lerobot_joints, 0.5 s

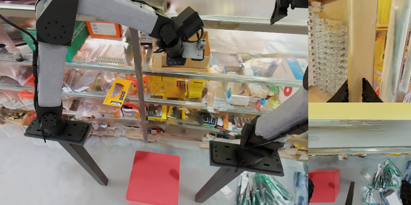R joints -14 77 98 -83 -5 -13, 276 -359 1013, 46 -2 -89, -1 -100 2, 94. L joints -56 116 89 -30 -24 39, 335 -73 812, 60 -19 -78, -80 -8 -60, 14. Camera -243 -64 1243, 61 10 -78, 16 -99 0
{"right_j1.pos": -13.9, "right_j2.pos": 77.0, "right_j3.pos": 97.8, "right_j4.pos": -83.4, "right_j5.pos": -5.0, "right_j6.pos": -12.7, "right_grip.pos": 100, "left_j1.pos": -56.4, "left_j2.pos": 116.0, "left_j3.pos": 88.5, "left_j4.pos": -29.9, "left_j5.pos": -23.7, "left_j6.pos": 39.3, "left_grip.pos": 15}

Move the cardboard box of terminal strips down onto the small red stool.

{"right_j1.pos": -13.9, "right_j2.pos": 77.0, "right_j3.pos": 97.8, "right_j4.pos": -83.4, "right_j5.pos": -5.0, "right_j6.pos": -12.7, "right_grip.pos": 100, "left_j1.pos": -56.5, "left_j2.pos": 115.0, "left_j3.pos": 88.7, "left_j4.pos": -28.4, "left_j5.pos": -25.0, "left_j6.pos": 40.1, "left_grip.pos": 13}
